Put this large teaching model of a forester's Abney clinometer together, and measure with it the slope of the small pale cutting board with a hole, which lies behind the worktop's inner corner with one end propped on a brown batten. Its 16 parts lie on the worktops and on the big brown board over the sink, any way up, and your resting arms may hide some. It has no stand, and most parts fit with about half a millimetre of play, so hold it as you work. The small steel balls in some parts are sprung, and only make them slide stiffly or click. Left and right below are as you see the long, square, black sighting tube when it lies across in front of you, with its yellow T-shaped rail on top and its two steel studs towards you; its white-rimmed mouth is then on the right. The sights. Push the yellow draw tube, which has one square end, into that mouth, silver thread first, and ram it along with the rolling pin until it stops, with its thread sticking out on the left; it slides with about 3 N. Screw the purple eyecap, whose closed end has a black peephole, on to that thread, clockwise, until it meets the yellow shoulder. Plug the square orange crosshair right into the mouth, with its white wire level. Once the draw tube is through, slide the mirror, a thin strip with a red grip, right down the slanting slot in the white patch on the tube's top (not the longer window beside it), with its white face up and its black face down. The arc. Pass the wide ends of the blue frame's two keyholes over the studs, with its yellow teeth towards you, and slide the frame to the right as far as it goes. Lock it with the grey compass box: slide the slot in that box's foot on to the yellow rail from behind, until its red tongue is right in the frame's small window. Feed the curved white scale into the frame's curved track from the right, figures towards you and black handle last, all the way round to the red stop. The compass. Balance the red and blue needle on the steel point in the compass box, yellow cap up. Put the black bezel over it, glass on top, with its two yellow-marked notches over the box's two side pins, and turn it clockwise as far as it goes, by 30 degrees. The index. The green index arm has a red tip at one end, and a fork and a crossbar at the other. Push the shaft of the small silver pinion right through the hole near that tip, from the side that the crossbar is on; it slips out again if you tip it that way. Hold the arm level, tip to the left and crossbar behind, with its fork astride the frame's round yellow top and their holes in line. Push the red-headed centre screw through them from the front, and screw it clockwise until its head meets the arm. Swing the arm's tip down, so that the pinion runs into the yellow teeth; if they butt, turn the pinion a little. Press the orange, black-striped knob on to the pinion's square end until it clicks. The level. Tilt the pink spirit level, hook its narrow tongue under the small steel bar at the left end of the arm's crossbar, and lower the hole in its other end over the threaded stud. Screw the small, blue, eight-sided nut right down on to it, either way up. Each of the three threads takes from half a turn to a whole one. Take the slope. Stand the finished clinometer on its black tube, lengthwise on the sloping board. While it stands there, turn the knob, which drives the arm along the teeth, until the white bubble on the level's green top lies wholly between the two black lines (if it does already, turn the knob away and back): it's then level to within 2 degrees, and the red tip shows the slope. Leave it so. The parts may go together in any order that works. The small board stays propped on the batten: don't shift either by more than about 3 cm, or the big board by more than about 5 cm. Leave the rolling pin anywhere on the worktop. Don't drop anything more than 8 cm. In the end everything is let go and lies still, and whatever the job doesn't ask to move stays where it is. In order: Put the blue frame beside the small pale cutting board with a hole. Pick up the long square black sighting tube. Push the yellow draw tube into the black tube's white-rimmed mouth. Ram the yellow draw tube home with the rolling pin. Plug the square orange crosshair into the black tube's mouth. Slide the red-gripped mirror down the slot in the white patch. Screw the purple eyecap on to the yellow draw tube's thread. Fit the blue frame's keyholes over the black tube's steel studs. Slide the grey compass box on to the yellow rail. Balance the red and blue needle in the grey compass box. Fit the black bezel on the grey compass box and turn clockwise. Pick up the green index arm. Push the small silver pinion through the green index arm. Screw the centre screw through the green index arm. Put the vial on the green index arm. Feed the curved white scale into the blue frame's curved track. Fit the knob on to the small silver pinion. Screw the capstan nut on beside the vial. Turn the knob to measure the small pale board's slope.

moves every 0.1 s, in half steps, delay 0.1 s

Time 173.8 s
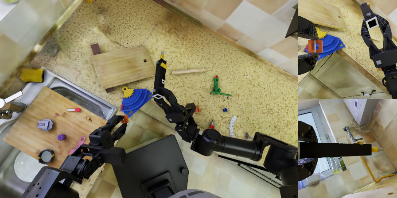C576 R528650292435467568448585491032e645637219 L496668260551564558529550419028e423601151

L521496505507496493490
L523490509510492490490
L532490507511492488490
L532490507511492488490
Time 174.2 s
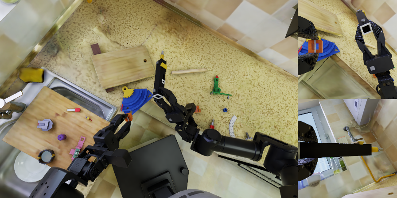C576 R528650292435467568448585491032e645637219 L500666263552556565536554424028e423602151

L522494503507496493490
L523492501507494493490
L524488507511492491490
L531488504511492488490
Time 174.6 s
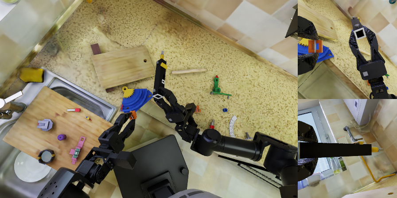C576 R528650292435467568448585491032e645637219 L505664264551548571544557430028e424605151

L528488505510492490490
L520492502505496493490
R500498500 L520492502506494492490
L520488506510490490490
